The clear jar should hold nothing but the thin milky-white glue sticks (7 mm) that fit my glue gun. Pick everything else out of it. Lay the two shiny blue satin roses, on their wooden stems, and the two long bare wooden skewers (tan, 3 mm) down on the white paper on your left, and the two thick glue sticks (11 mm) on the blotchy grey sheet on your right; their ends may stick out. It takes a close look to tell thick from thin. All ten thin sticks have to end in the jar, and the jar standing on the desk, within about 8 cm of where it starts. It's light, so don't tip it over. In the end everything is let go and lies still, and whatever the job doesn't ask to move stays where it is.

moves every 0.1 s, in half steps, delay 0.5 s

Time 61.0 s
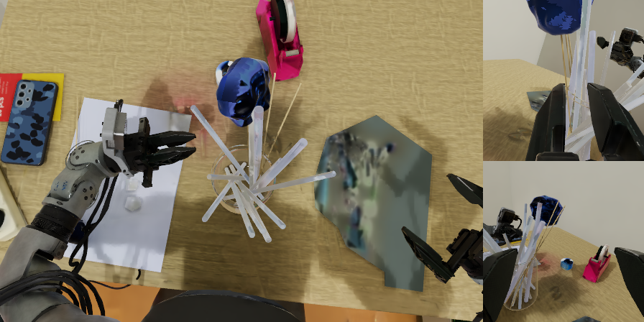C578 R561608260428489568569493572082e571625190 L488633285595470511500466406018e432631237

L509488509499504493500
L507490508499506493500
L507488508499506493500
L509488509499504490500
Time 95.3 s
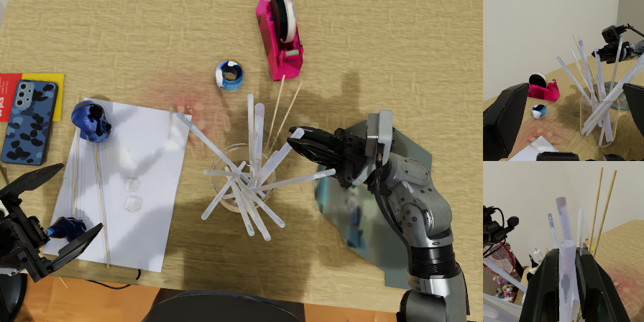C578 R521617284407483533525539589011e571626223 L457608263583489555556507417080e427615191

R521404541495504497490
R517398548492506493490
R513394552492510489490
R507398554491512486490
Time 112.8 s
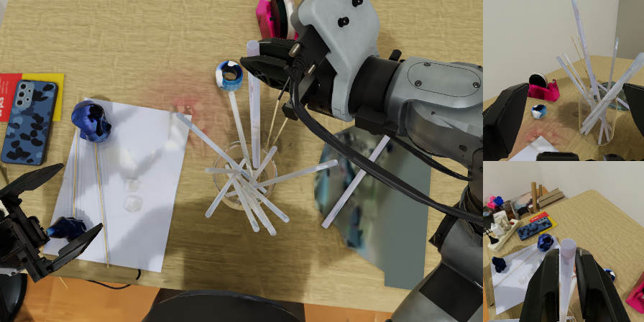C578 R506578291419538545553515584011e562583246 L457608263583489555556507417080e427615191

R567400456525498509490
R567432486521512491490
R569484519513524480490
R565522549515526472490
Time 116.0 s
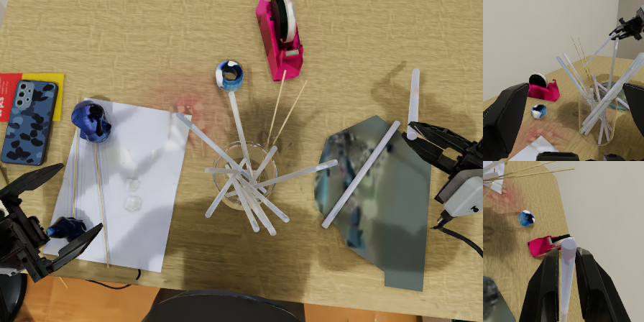C578 R559612283427527563523423560011e581609211 L457608263583489555556507417080e427615191

R492528468512508477490
R492542464509510475490
R490562451508514473490
R493538467505508478490
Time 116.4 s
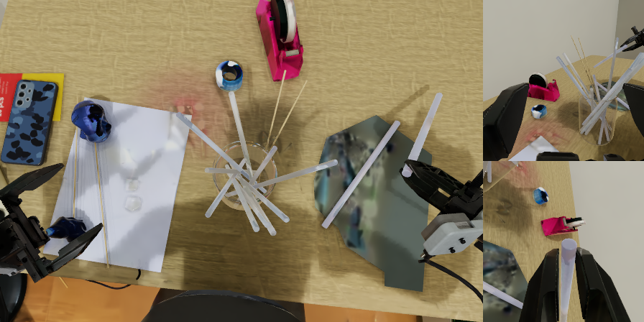C578 R561622273437534569515418555011e579611199 L457608263583489555556507417080e427615191

R494542469504506475490
R494554465502504471490
R493570458501508469490
R494576460497502464490
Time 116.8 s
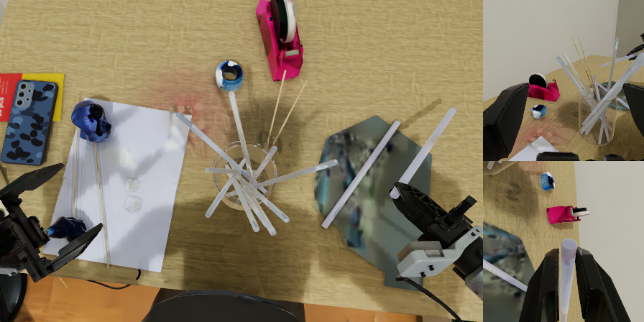C578 R561629267446536576509413548011e574617190 L457608263583489555556507417080e427615191

R497580464494500465490
R497576469492496468490
R496578473489494469490
R497578476488494471490
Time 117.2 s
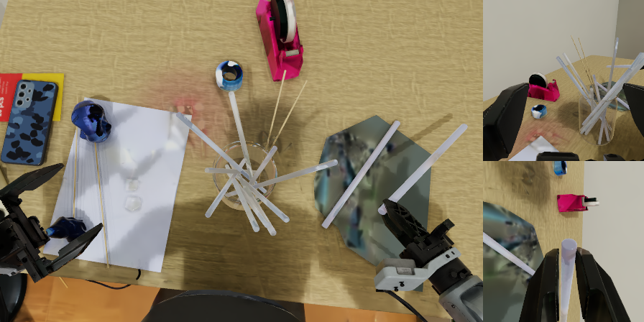C578 R560638262456540581501411545011e567623183 L457608263583489555556507417080e427615191

R497564480489494478490
R494558481489492483490
R492552485488492484490
R491550484489494487490
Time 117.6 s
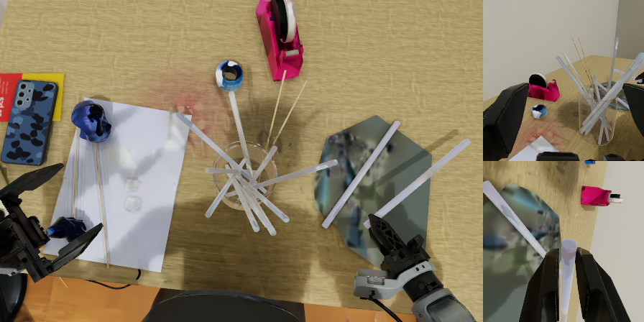C578 R559651257465548581485412546011e560628180 L457608263583489555556507417080e427615191

R490538485491494491490
R491530486493494492490
R492526489492494493490
R492524489494496494490
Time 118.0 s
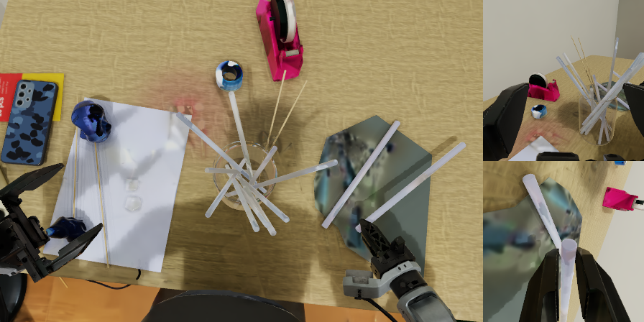C578 R560661256470555578473417549011e556632181 L457608263583489555556507417080e427615191

R492522489494496494490
R492520489494496494490
R492518489493496496490
R492518489495496497490
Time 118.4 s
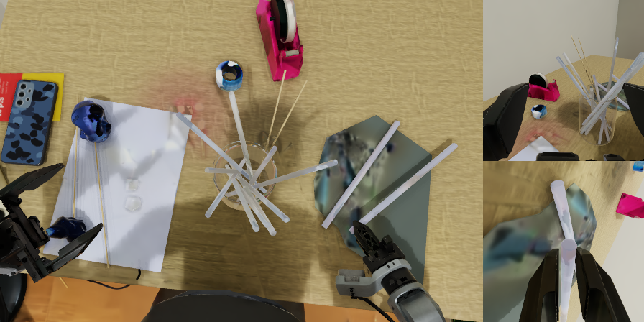C578 R559667256472560575467421551011e555633182 L457608263583489555556507417080e427615191

R494514490
R494510490496498498515
R494506490498500499515
R494504490497500501512
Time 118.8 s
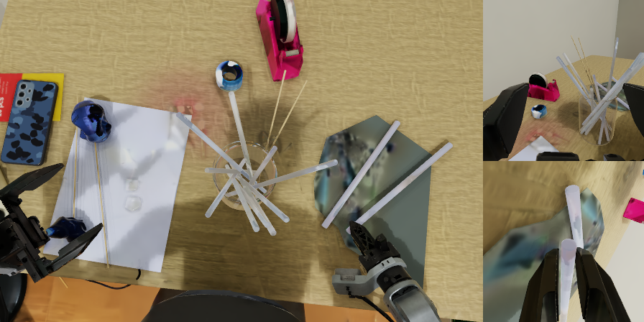C578 R559670255473562573463423552011e554634183 L457608263583489555556507417080e427615191

R493500492
R494500490
R493500492
R496500495
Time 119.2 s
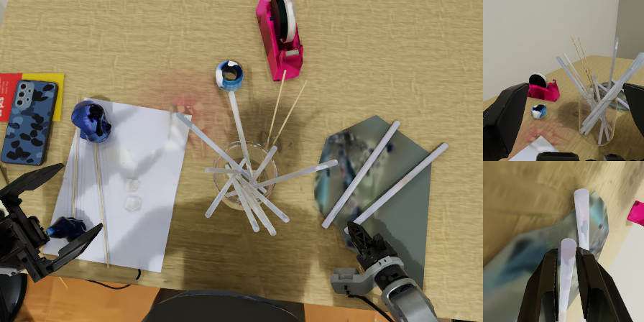C578 R559672255473563572462424553018e554635184 L457608263583489555556507417080e427615191

hold
hold
hold
hold
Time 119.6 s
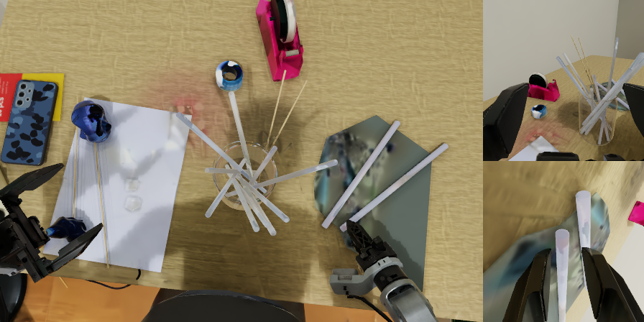C578 R558672255473564572462424553025e554634183 L457608263583489555556507417080e427615191

R504494493 L510496507503500499489
R504490488 L517494514503500495489
R506484485 L525492520504500493493
R509482487 L527492521503500495500
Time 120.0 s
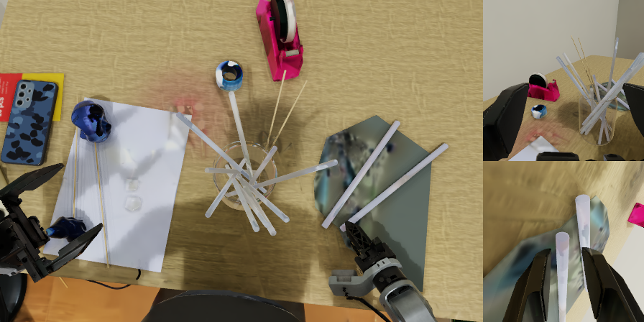C578 R558672254472564572462424553025e554634183 L457608263583489555556507417080e427615191

R510482485 L527492521503500495500
R510484485 L528492520501500494500
R510482485 L528494520501500494500
R508484489 L524494518
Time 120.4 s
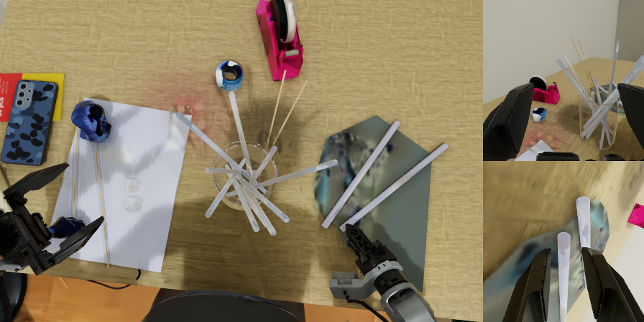C578 R558671253472564571462424553025e554633181 L459607265582486555556507418070e427616192

R507480490501502503500 L524494518500502496487
R506478489500502504500 L526494519500502496487
R508474486499502506500 L528492520499502493492
R508474486501502507500 L528492520498500495500
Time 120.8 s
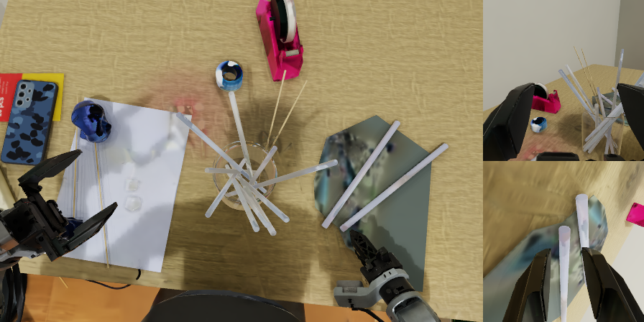C578 R559669250472565571462425554025e555631179 L463606268582483555557506418070e426617195

R508474489501502507500 L528490520498500495500
R508474489501504507500 L528488520499500493500
R509474487499504506500 L529488518499500493500
R508478489500504504500 L524492515499500493500
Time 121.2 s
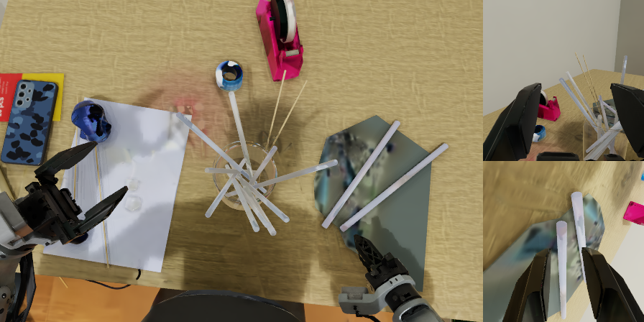C578 R560666248471564571464424554025e555629177 L467604271581480555557505418058e424619200

R506478494499502506509 L524492515497502494488
R504480497500504509509 L525490516497502494488
R504478500499504511505 L529488518496500495493
R507480499499506511500 L529488518494500494500
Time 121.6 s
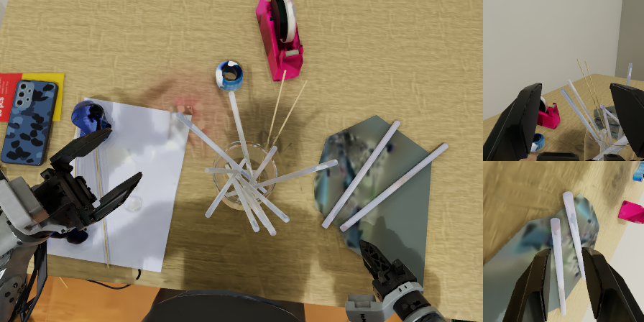C578 R560662246469563571467423555025e557626176 L471603275580477555557504418058e423619205

R505482498498506512500 L529490518494500494500
R504482497498506512500 L529490518494500494500
R504482500498506512500 L529490518496500495500
R504486500497504510500 L526492514
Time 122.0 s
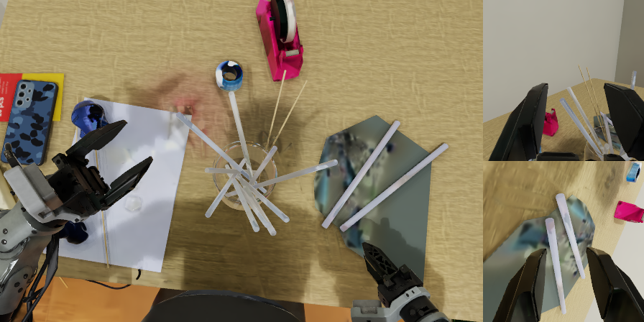C578 R560658244466563570471422555033e559623174 L475601278579475556558501418047e422620209

R504486500497506510508 L526492514495500497486
R504488500496506512508 L526492514492498498486
R504486502498506512505 L531490514492498498492
R503486504498504512500 L530490516493498501500
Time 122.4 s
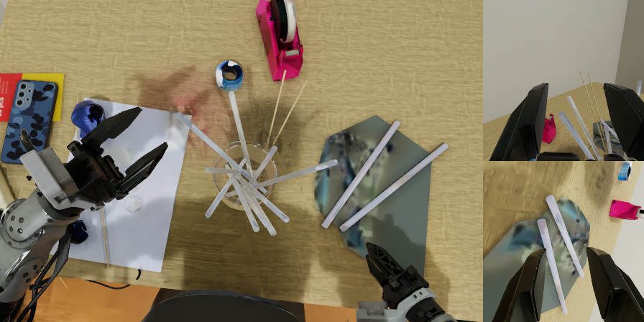C578 R560655244463561570477421557033e560620174 L480599281578474557558497419047e421619215

R504486502498506512500 L530492516493498501500
R504486502496506512500 L530494516493498501500
R505486503496506512500 L530494516491498500500
R505488503497504510500 L526494514493500501500
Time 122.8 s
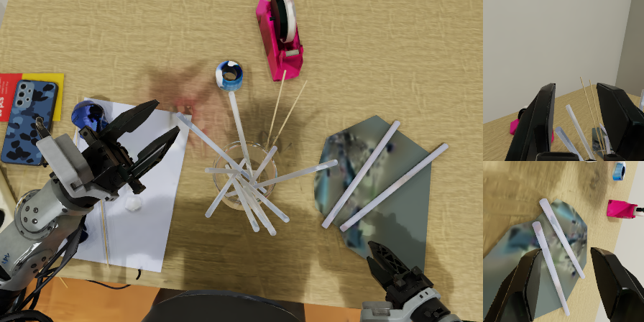C578 R559653244460560569482421558040e562618174 L484597284577474558559494420034e421618221

R504486505499504511507 L527498512492498502485
R505488503499506511507 L526500514493496505485
R504486505498506512500 L531500514493494508491
R505486503496506512500 L532500513493494510500
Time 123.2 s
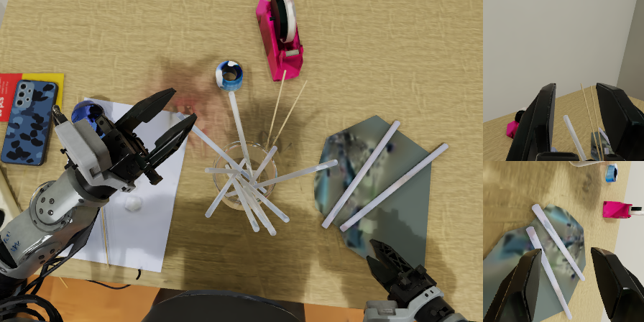C578 R559650245457558569489421560041e564616174 L489595287576476560560491421034e422617228

R506486506496506512500 L532500513491494509500
R506486506498506512500 L532500513491494509500
R506484506498506512500 L534502514492494507500
R507490504498504508500 L521502511494496506500
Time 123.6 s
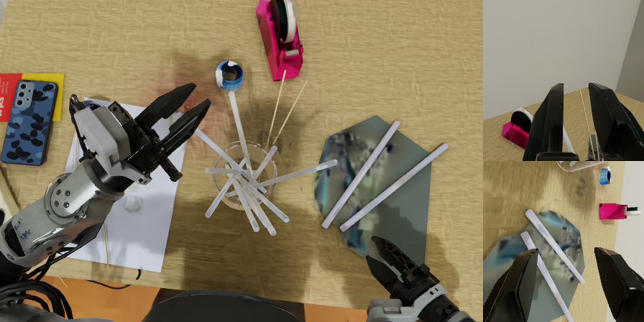C578 R558648246454556569494421561047e565614174 L494594289575479562561488422020e423616234

R507490504498504508507 L519512508493494505500
R506488506499506511507 L519516503492490507500
R505484507497506514500 L526514498492490507500
R505482507497506514500 L529516497493490508500
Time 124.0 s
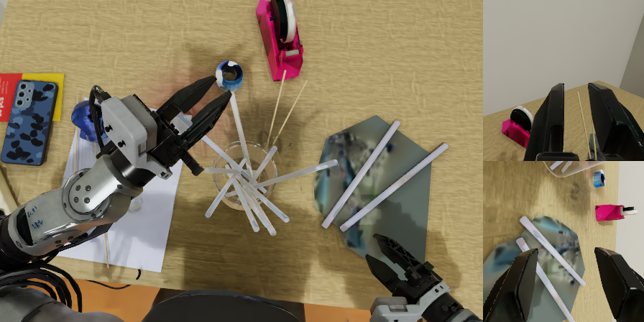C578 R558645246450554568501422562047e567612175 L499592291574485565564488424020e426615241

R507482508497506514500 L528518499492490507500
R508484507497506514500 L526516498493490508500
R508486507498506512507 L518518496494492506500
R508486507498506512507 L512524495494492503500
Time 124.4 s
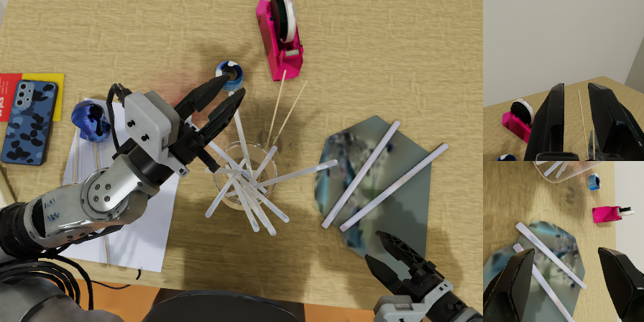C578 R557643247448551568506423563053e568610176 L503595292572491569568485428020e430616247

R508486507498506512500 L509524496495492502500
R508486507496506512500 L507520495497490501500
R510486507496506512500 L506518497498490499500e523528503
R509484509499506511500 L507520495498490499500e522530501
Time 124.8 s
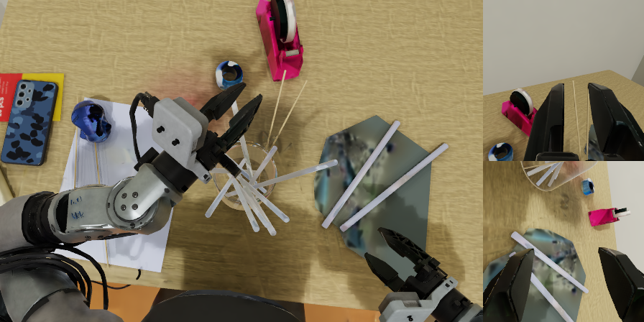C578 R556640248444548567514425565055e570608177 L508599292568498573572483433020e435617251

R507484508499504511500 L506520497500492500500
R509490505499504506500 L504506497504494502500
R510484507497506514506 L503496499
R509476512496506520506 L503486499507498499500
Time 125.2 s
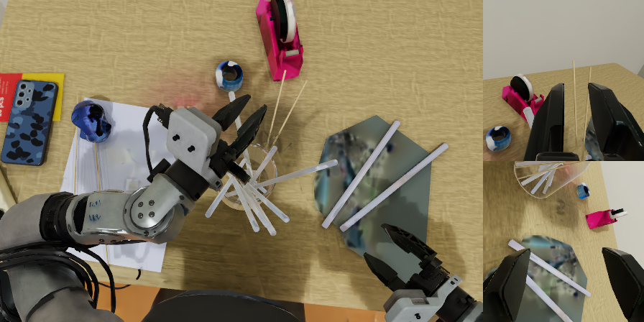C578 R556638249441545567520428566060e571607178 L509605291564504576575479438020e438621252

R508468515495506527500 L503484499507500499500
R509466516494508528507 L502484501507500499500
R510466515495508529507 L502484501507500499500
R510466515496508528500 L502488501
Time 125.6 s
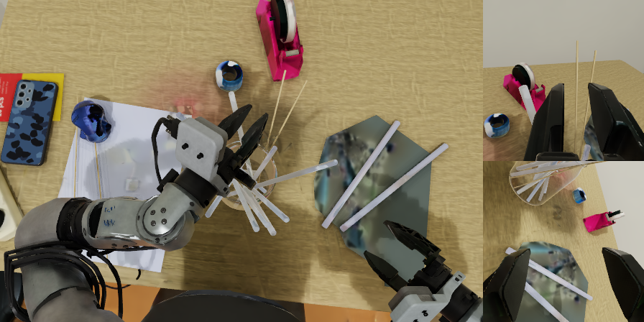C578 R556636250439542567525430567061e572605179 L510610290561508579578477442020e440625252

R512466516496506528507 L500492500
R511464517495506529506
R514468517496506528500
R514466517496506528500
